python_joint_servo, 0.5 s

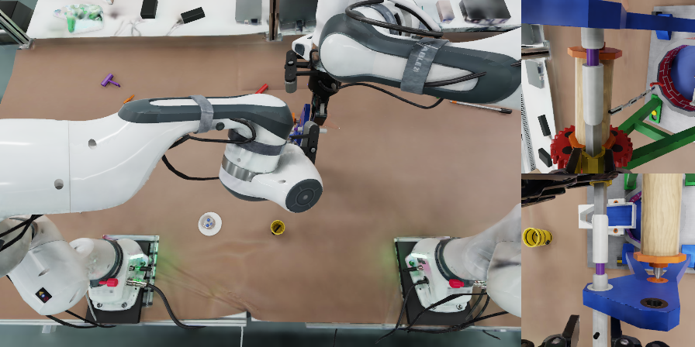R joints 56 6 -12 -104 13 100 -43, 349 -105 311, -28 4 -96, 95 -9 -29, 27. L joints -45 8 -28 -117 59 113 -16, 351 31 283, 74 17 -65, -67 5 -74, 18. Camera -10 28 930, 33 2 -94, 0 -100 -3
right.servo_j([0.984, 0.097, -0.218, -1.817, 0.225, 1.739, -0.756])
right.gripper.move(0.027)
left.servo_j([-0.781, 0.142, -0.483, -2.049, 1.033, 1.970, -0.276])
left.gripper.move(0.018)

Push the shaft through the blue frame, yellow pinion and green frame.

right.servo_j([0.987, 0.129, -0.219, -1.785, 0.236, 1.731, -0.754])
left.gripper.move(0.000)
